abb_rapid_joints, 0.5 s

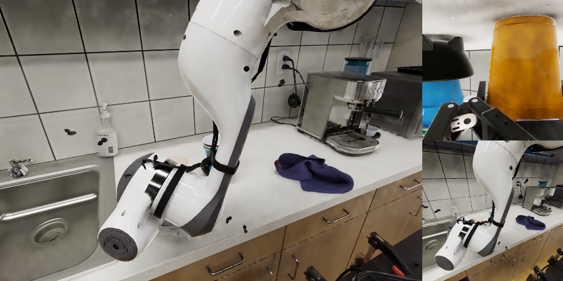R joints 17 48 25 -114 -112 96 151, 607 232 69, 82 -51 -26, 53 85 -1, 78. Camera 46 371 451, 82 -38 -43, -42 -91 -1
MoveAbsJ [17.4,48.0,24.5,-113.6,-111.9,96.5,150.5], vmax, fine, tool0;
g_MoveTo 77.8;

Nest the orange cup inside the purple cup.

MoveAbsJ [17.8,47.9,26.6,-114.8,-110.6,94.2,151.1], vmax, fine, tool0;
g_MoveTo 86.8;
